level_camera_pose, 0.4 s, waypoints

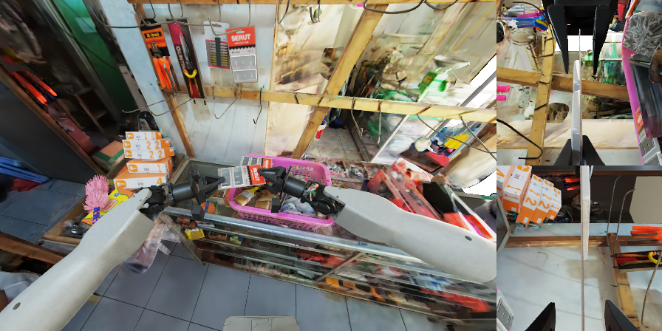R 37 405 357, -88 0 47, 0 -100 0, 32. L -93 402 328, 94 0 34, 0 100 1, 6. Base. Head 0 46. Camera 679, -1 71 70, 100 1 0
R509601339412500547500400500032 L477601332594500534500600501006 B500500500 E500500

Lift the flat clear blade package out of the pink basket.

R521605340411505546496400503040 L465604334590505544496600497000
